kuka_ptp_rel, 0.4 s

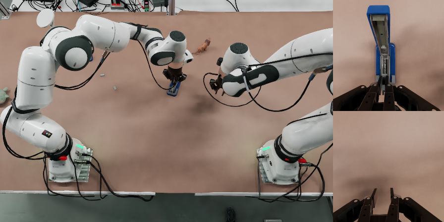R joints 20 -3 23 -154 4 153 56, 302 -251 93, 0 0 -100, -29 -96 0, 32. L joints -28 42 -31 -97 27 130 -52, 386 -7 58, -6 2 -100, -32 -95 0, 10. Camera -286 19 1137, 42 1 -91, 1 -100 -1

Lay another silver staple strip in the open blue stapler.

R: GRIP(32.3)
L: PTP_REL {A1 -0.26, A2 0.66, A3 0.23, A4 0.09, A5 0.41, A6 0.49, A7 -0.31}
L: GRIP(0.0)
